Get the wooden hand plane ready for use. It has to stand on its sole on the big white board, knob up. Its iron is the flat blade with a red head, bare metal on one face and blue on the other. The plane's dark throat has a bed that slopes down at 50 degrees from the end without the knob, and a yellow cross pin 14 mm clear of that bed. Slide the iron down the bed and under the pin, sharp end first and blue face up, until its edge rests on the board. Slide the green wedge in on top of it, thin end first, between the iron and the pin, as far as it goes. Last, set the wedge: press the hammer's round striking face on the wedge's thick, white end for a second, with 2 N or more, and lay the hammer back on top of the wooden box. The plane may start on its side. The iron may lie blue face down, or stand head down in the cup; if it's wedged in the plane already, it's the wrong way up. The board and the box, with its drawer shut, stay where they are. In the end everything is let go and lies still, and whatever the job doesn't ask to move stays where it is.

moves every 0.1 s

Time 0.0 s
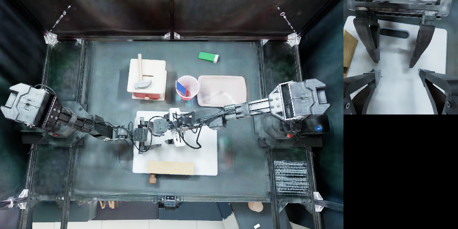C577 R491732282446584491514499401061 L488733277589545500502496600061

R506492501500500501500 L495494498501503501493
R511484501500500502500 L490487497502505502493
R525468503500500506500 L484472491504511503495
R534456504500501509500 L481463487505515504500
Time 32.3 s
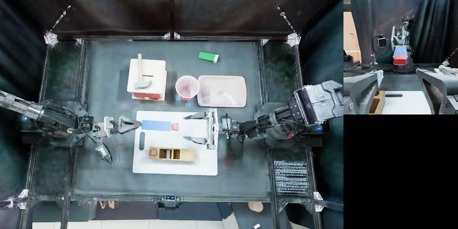C577 R509696281401484502498500400054 L474687280599517499517401502005

L500503499
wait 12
R499500499
R497498499499501501500
R494498499
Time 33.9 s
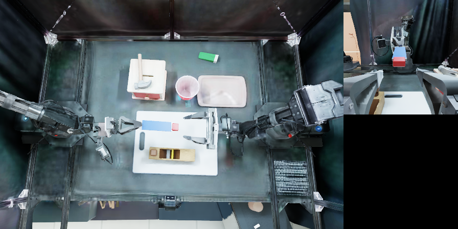C577 R508695281401483503498500400054 L474688280599517499517401502005

R492498498499501501500
R493500498
R492502497
R492503498
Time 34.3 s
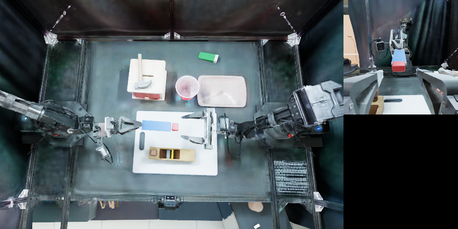C577 R506694281402482504496499400054 L474688280599517499517401502005

R491503497
R491503498
R491503499
R491503500
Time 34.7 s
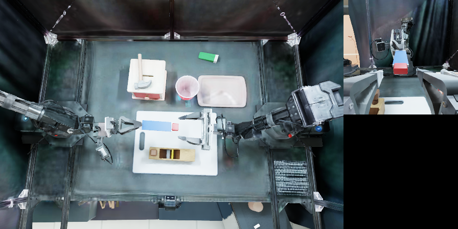C577 R504693281402482503497498400054 L474688280599517499517401502005

R491503501
R490503501
R491504501
R492503502
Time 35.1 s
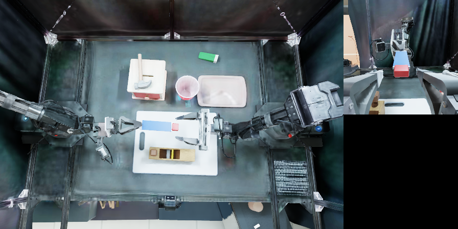C577 R501693280402482503497498400054 L474688280599517499517401502005

R493503502
R495503502
R496504501
R498504501
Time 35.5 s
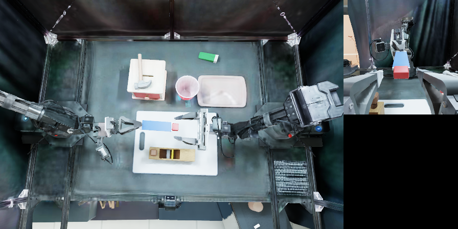C577 R500693281402482503497498400054 L474688280599517499517401502005

R498504501
R498504501
R498503501
R498503501
R499502501
hold
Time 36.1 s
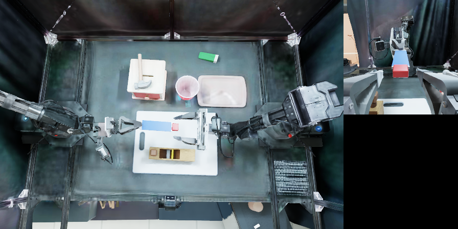C577 R500694281402483503497499400054 L474688280599517499517401502005

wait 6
R501501501500501500500
hold
R501501500501501500460
R500500499500501500460
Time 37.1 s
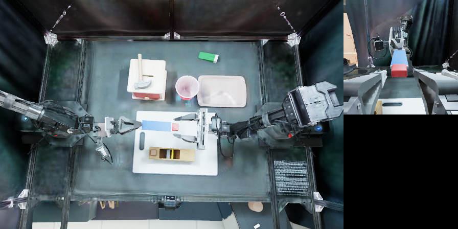C577 R500694281402483504496499400034 L474688280599517499517401502005

R501500499500500500460
R500500499500500500475
R500500499500500500475
R500500499500500500475
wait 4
L500500500500500500533
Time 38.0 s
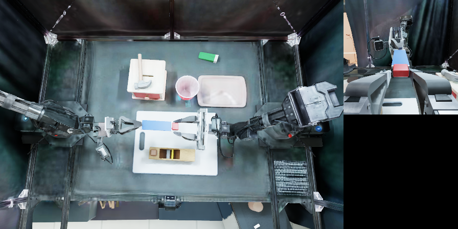C577 R500694281402483505495499400026 L474688280599517499517401502008

L500502501500500500533
L500502500500500500524
L500501501500500500505
L497501502
